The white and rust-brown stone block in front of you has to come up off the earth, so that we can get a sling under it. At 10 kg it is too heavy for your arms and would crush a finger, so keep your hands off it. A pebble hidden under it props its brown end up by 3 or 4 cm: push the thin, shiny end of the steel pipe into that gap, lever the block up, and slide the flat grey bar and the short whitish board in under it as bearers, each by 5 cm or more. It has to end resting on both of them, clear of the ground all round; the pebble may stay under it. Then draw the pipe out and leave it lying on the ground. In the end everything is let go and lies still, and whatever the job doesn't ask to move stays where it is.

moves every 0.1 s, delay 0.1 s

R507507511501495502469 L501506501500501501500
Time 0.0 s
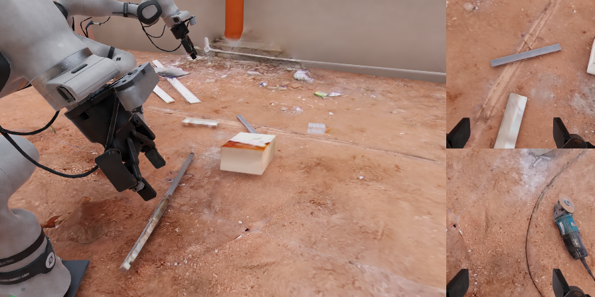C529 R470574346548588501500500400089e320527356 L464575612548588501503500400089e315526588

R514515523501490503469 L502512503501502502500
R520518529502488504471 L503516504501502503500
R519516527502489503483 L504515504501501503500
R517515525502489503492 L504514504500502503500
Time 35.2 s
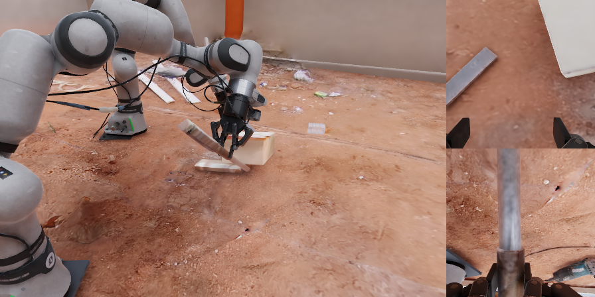C529 R499611432475579444592502461031e419528409 L513647574537591484450505413088e415507603

R502499504 L515497534501504498476
R502499504 L510499521500502499486
R502499504 L509499513500509501500
R502499504 L510496516501517501500
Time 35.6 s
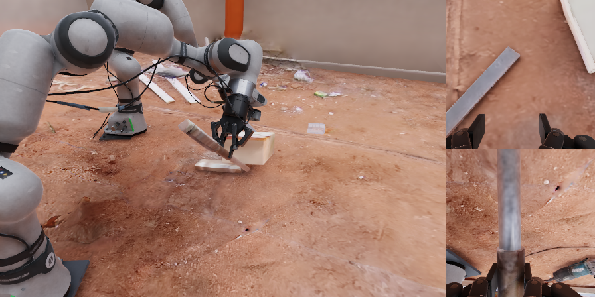C529 R499611432475579444592502461031e419528409 L517646584538591483445508417062e415508611

R502499504 L516495534500518501500
R502499504 L515498532500518501500
R502499504 L514497521500518501500
R502499504 L515494524501518501500
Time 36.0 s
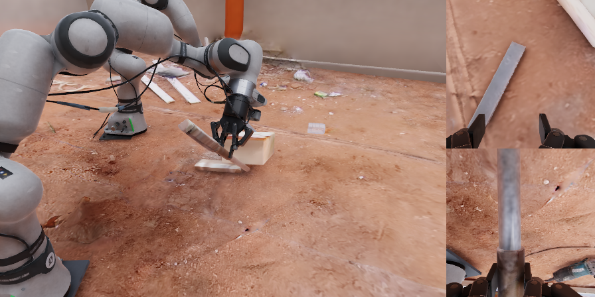C529 R499611432475579444592502461031e419528409 L522645596531592476425508435062e415513626

R502499504 L513496526500517501500
R502499504 L512498522500514501500
R502499504 L510497515500511500500
R502499504 L506497507500506500500
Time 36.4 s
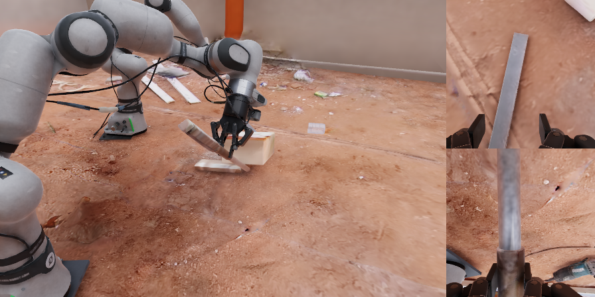C529 R499611432475579444592502461031e419528409 L527644606523593471412507454062e415518636

R502499504 L504498508500504500500
R502499504 L505499508500506500500
R502499504 L506498510500506500500
R502499504 L505498509500504500500
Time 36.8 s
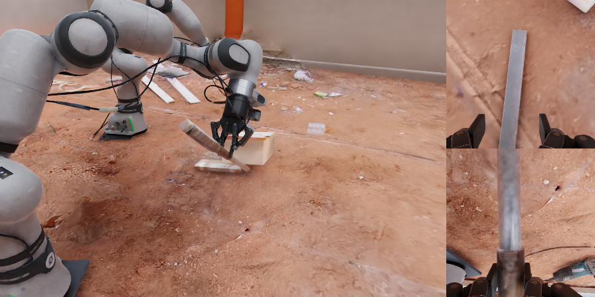C529 R499611432475579444592502461031e419528409 L529643609520593469408507462062e415521639

R502499504 L504499507500504500500
R502499504 L504499506500504500500
R502499504 L505498507500504500500
R502499504 L504499507501503499500
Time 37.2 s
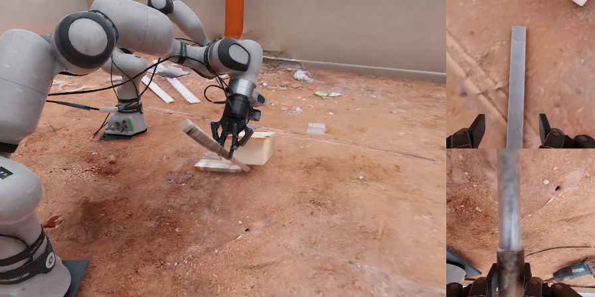C529 R499611432475579444592502461031e419528409 L530643612517593468406506468062e416523641

R502499504 L503499504
R502499504 L501500502
R502499504
R502499504
R502499504
R502499504
R502499504
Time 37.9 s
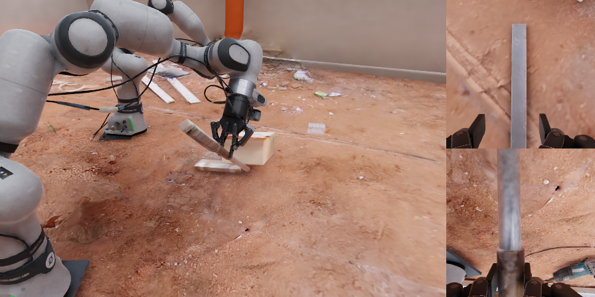C529 R499611432475579444592502461031e419528409 L531642613517593468405507470062e416523641

R502499504
R502499504
R502499504
R502499504
R502499504 L500515500
R502499504 L501530500
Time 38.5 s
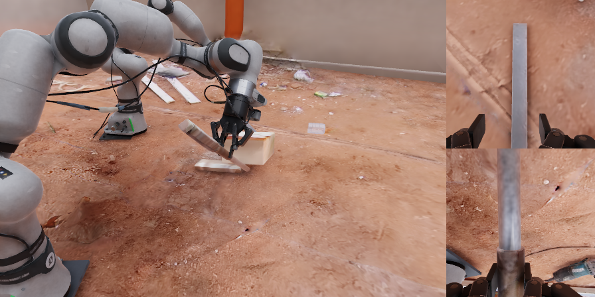C529 R499611432475579444592502461031e419528409 L531643613517593468405507469062e416524642

R502499504 L502535499
R502499504 L503532500
R502499504 L502529502
R502499504 L501529502
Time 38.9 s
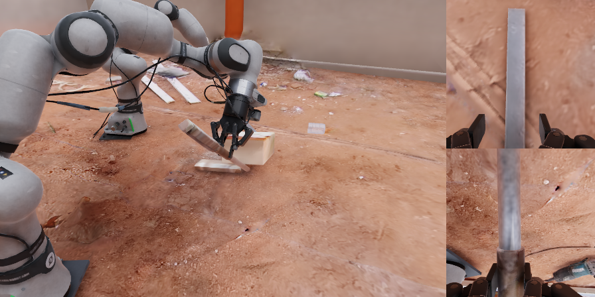C529 R499611432475579444592502461031e419528409 L530656613517593468405507469062e421530644

R502499504 L502525501
R502499504 L502515502
R502499504 L502510502
R502499504 L501508501
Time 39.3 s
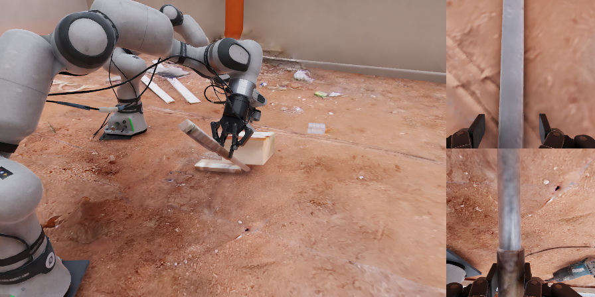C529 R499611432475579444592502461031e419528409 L531665613517593468405507469062e425535645

R502499504 L501508501
R502499504 L501504501500500500460
R502499504 L501501501500500500460
R502499504 L501500502500500500460
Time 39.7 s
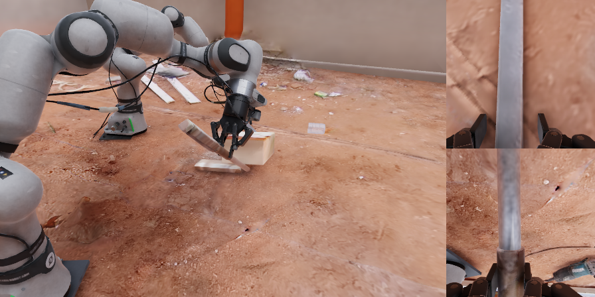C529 R499611432475579444592502461031e419528409 L531668613517593468405507469054e426536645

R502499504 L500500501500500500460
R502499504 L499501501500500501461
R502499504 L498502500500501501471
R502499504 L498502501500501501472
